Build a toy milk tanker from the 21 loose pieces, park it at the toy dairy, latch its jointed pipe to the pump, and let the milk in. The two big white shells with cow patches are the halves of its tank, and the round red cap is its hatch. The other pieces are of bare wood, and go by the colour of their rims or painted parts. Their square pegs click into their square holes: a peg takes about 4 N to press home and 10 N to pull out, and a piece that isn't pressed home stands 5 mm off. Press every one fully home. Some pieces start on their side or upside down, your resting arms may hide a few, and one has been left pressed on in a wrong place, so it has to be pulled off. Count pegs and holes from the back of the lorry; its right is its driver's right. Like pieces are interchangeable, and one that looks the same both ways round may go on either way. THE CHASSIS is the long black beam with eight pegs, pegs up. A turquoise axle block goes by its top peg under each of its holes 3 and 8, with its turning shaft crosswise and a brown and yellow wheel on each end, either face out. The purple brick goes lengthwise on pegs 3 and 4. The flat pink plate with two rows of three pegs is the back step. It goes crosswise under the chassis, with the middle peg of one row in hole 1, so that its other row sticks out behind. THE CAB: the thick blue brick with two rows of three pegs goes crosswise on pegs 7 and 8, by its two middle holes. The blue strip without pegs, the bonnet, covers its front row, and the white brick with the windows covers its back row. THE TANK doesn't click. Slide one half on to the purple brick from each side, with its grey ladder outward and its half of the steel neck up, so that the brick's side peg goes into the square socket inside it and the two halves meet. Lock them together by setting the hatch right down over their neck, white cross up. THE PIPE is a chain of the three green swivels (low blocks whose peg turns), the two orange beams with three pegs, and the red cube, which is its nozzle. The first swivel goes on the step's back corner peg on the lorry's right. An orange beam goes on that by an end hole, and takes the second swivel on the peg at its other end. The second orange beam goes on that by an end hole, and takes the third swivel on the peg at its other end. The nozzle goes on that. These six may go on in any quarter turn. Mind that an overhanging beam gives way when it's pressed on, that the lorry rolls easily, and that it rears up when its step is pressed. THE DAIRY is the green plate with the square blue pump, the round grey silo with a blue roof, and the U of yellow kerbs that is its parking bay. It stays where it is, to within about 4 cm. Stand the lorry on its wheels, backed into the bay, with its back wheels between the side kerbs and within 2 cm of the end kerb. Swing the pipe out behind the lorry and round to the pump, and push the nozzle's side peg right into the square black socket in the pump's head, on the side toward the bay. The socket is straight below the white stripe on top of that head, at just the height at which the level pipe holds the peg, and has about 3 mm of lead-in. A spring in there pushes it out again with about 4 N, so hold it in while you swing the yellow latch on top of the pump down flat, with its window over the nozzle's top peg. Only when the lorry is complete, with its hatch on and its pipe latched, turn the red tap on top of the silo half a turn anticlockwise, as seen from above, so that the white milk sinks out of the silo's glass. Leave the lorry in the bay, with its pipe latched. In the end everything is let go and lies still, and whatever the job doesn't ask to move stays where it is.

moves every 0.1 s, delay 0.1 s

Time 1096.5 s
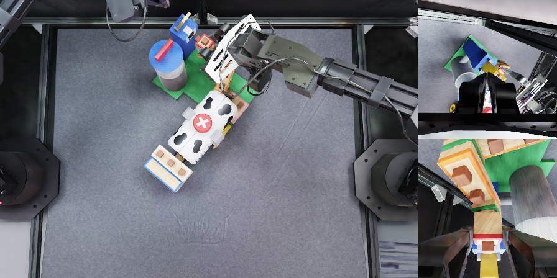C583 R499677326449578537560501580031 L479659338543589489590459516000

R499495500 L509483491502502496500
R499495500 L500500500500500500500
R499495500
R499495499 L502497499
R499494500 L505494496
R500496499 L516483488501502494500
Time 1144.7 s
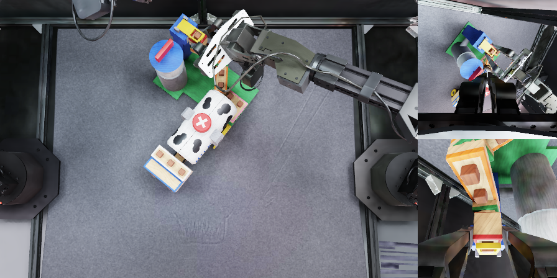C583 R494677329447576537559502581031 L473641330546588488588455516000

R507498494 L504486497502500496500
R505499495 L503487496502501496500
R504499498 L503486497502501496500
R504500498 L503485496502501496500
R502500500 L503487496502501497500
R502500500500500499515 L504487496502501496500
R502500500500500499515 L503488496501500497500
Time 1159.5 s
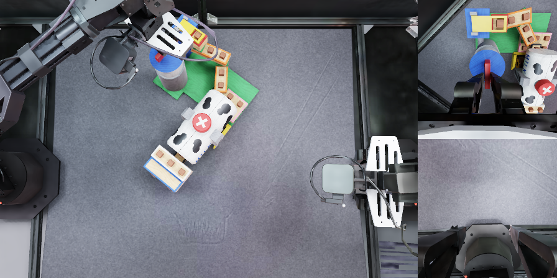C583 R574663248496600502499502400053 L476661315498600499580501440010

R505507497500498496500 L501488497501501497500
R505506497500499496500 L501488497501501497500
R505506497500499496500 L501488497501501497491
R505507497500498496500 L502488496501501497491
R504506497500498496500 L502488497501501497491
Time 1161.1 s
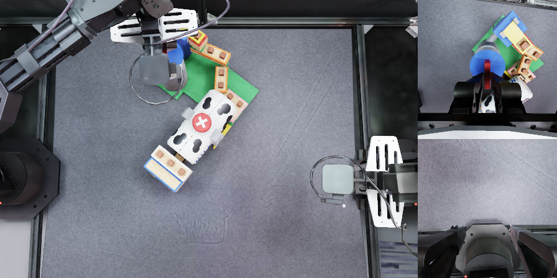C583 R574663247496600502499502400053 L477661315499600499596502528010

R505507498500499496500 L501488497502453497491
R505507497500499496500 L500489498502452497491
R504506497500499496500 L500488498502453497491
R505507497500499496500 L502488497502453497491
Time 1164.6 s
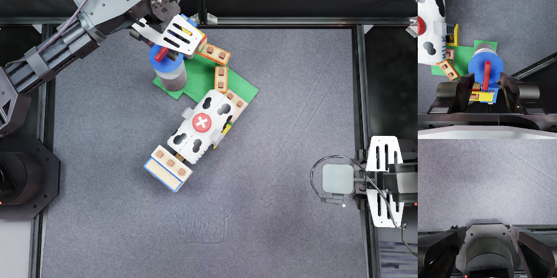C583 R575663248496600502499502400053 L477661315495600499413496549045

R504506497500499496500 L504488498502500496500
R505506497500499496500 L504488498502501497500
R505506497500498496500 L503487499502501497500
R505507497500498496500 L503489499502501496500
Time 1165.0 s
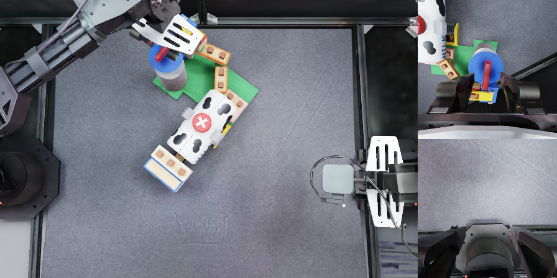C583 R575663248496600502499502400053 L477661315495600499413496549045

R505506497500498496500 L504489498502501496500
R504506497500498497500 L503477499502501496500
R505506497500498496500 L502466497501501497500
R504506497500499497500 L503455498501501497500
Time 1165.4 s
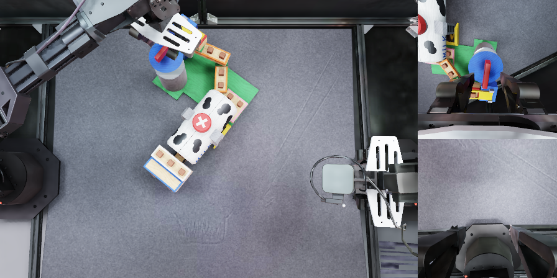C583 R574663248496600502499502400053 L477659315496600500413496548045

R505507497500499496500 L504454498501501497500
R504506498500498496500 L503457498501501497500
R505506497500498496500 L502462497501501497500
R505506497500499496500 L502475497501502497500
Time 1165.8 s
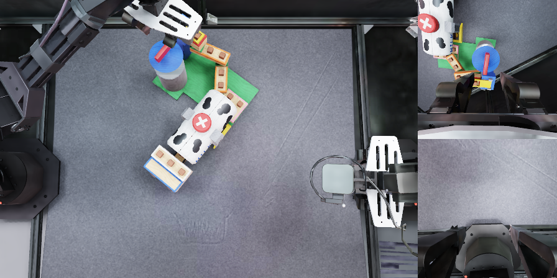C583 R574663248496600502499502400053 L478646315496600499412497548045

R504506496500499496500 L501484497502502497500
R505507497500499496500 L502491498502501497500
R505507497500498496500 L502492498502502497500
R505506497500498496500 L502491498502502497500
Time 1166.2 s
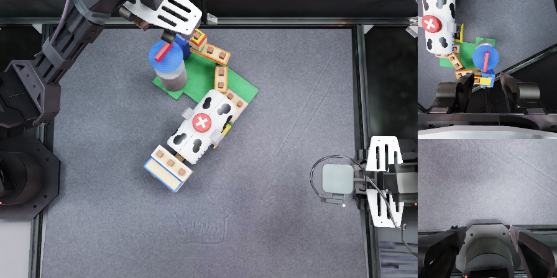C583 R574663248496600502499502400053 L478643315496600499412497548045

R504507497500498496500 L501491497501502497500
R504506498500499496500 L501491497501502497500
R505506497500499496500 L502489496502502497500
R505507497500498496500 L501489497502502497500
R505506497500498497500 L501489497502501497500
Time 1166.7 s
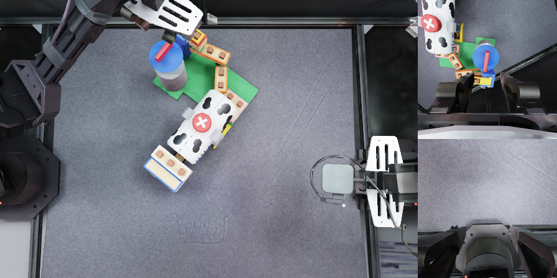C583 R574663248496600502499502400053 L478643315496600499412496548045

R505507497500498496500 L503490496502502497500
R504506497499498496500 L502492497501501497500
R504506497500498496500 L502492497501502497500
R504506497500499496500 L502492497501502497500
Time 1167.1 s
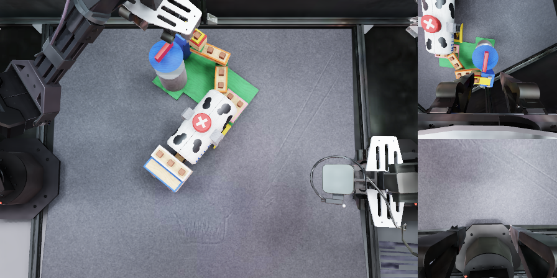C583 R575663247496600502499502400053 L478643315496600499412497548045

R504506497500499496500 L502491497502501497500
R505506498500499496500 L502492497502502497500
R504506497500499496500 L502492497501502497500
R505506497500499496500 L502488496502502496500
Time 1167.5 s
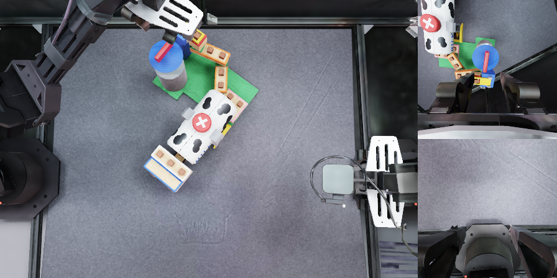C583 R575663248496600502499502400053 L478644316495600499412496548045

R504506498500499496500 L500485496502501496500
R505507497500499496500 L501486496502501496500
R504506498500499496500 L501486496502501496500
R504506498500499496500 L501487497502502496500
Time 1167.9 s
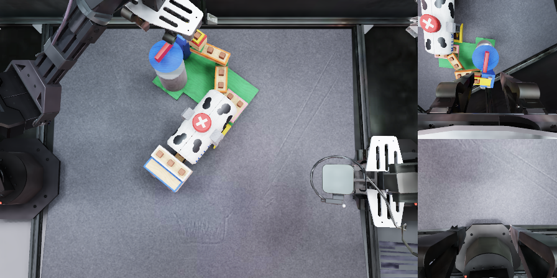C583 R575663248496600502499502400053 L478644316495600499412496548045

R504506497500498496500 L501488497502502496500
R504506497500499496500 L502489497502502496500
R504506497500499496500 L501488497502501497500
R504506497500499496500 L500485496502502497500
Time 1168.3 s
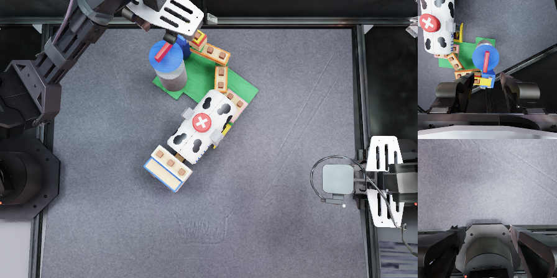C583 R575663248496600502499502400053 L478644316496600499412496548045

R504506498500499496500 L501487496502502496500
R504506497500498496500 L502491497501502497500
R504506497500498496500 L501490496501502497500
R505506498500499496500 L501489497502501496500
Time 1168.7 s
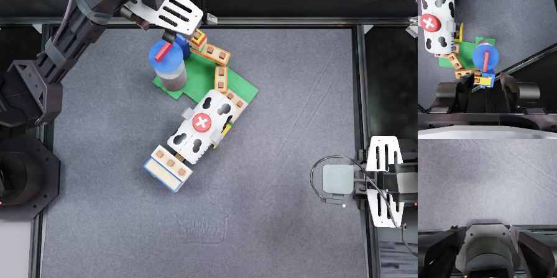C583 R575663248496600502499502400053 L478643315495600499412496548045

R504506497500499496500 L502492497502501497500
R504506497500499496500 L501488497502501496500
R504506497500499496500 L500486495501502496500
R505506498500499496500 L501485495502502496500
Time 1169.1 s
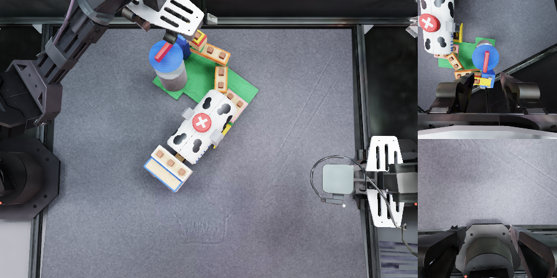C583 R575663248496600502499502400053 L478645316495600499412496548045

R505507497500498496500 L493486488502503496509
R505506497500498496500 L485487480502505496509
R504506498500499496500 L479487464503512495506
R504506497500499496500 L476491450502520496500
R504506497500499496500 L472496440501524496500
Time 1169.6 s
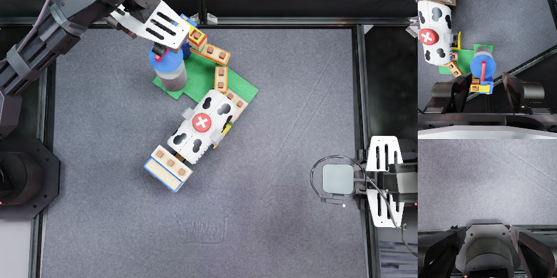C583 R575663248496600502499502400053 L471644307495600500418496557053

R504506497500499496500 L469500435501526496500
R504506497500498496500 L466502437501526496500
R504506497500499497500 L464506438501526497500
R504506497500499496500 L461509440501525497500
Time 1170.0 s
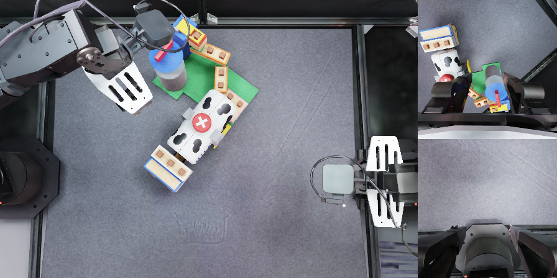C583 R575663248496600502499502400053 L458646284496600501439497579053

R504506497500498496500 L461512441500526497500
R504506498500498496500 L459514445500526497500
R505506497500498496500 L457517447500525498500
R504505497500498497500 L457520449500525498500
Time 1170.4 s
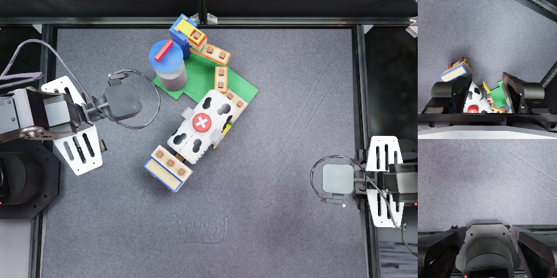C583 R575663248496600502499502400053 L443651265498600502465498594053

R504506497500499496500 L456523450500526499500
R504506497500499497500 L460523455500524499500
R504506497499498496500 L464523460499522499500
R504506497500498496500 L478522474499515499500
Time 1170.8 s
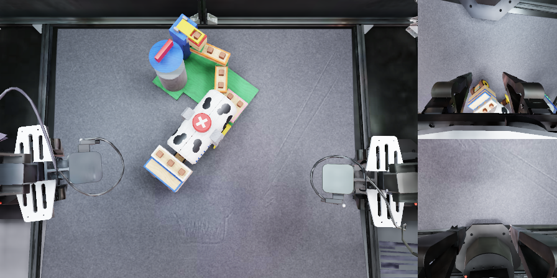C583 R575663247496600502499502400053 L427659248499600502493498600053

R504506497500499496500 L489523486500508500500
R505506497500499496500 L498515493500503500500
R504506497500499496500 L501508496
R504506498500499496500 L503502496
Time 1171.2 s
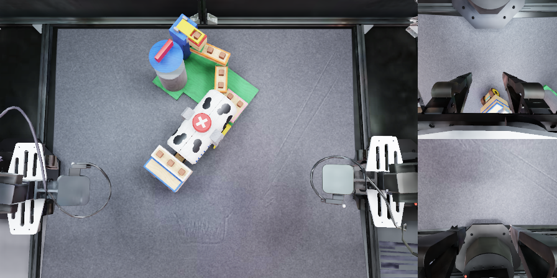C583 R575663247496600502499502400053 L424664245499600502499498600053

R504506497500499496500 L503501497
R505506497500499496500 L504500498
R504506497500499496500 L503500497
R504506497500499496500 L503501497
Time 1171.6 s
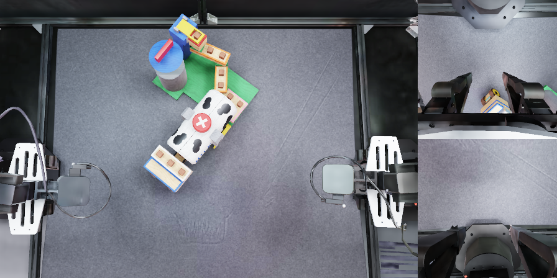C583 R575663247496600502499502400053 L424664245499600502499498600053

R504506498500499496500 L503501497
R504506498500499496500 L503501497
R504506498500498496500 L503501497
R504506497500498496500 L503501497
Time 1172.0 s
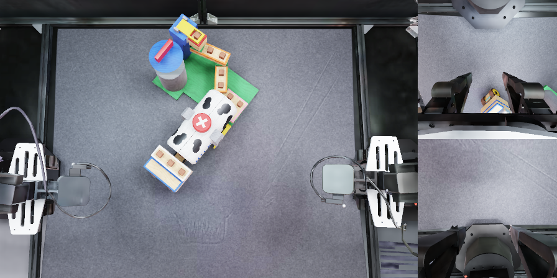C583 R575663247496600502499502400053 L424664245500600502499498600053

R504506497500499496500 L503501497
R504506497500499496500 L503500497
R504506497500499496500 L503500497
R504506497500499496500 L503500497
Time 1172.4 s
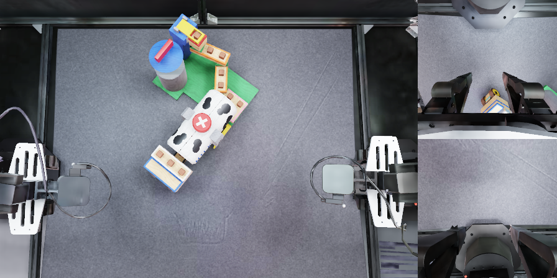C583 R575663247496600502499502400053 L424664245500600502499498600053

R504506498500499496500 L503501497
R504506497500499496500 L503500497
R505506497500499496500 L502501497
R504506497500499497500 L503501497
R504506497500498496500 L503501497
R504506498500499497500 L503500497
R504506497500499496500 L503501497
R504506497500498496500 L503501497
done
